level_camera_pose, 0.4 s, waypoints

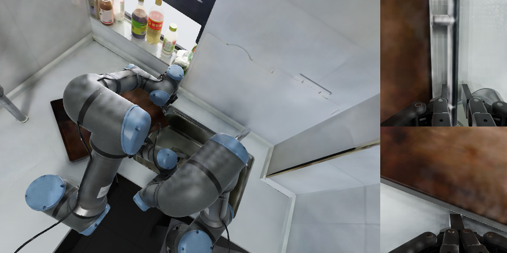R -19 994 344, -52 75 42, 62 -1 78, 0. L 140 1000 593, 0 100 -1, 87 0 49, 19. Camera 1210, 26 87 42, 96 -28 0
R495748336448575542562499578000 L535750398500600499587500549019

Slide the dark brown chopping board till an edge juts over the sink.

R491749336448575541562500579000 L536750397500600499589500547018
